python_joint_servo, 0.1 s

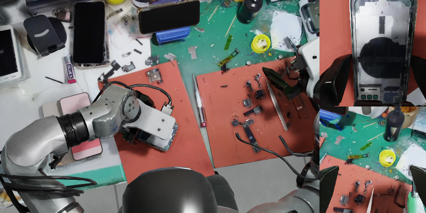R joints -30 -45 -29 -21 -9 77 79, 306 -259 140, 70 37 -62, 42 -91 -7, 82. L joints -96 50 -93 -13 -29 32 -56, 225 38 22, -18 -23 -96, -85 52 3, 70. Camera 110 18 910, 17 -2 -99, -13 -99 0
right.servo_j([-0.519, -0.777, -0.505, -0.374, -0.152, 1.349, 1.387])
right.gripper.move(0.082)
left.servo_j([-1.669, 0.869, -1.628, -0.234, -0.506, 0.566, -0.980])
left.gripper.move(0.070)

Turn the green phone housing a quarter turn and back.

left.servo_j([-1.694, 0.838, -1.658, -0.135, -0.391, 0.324, -1.084])
left.gripper.move(0.059)
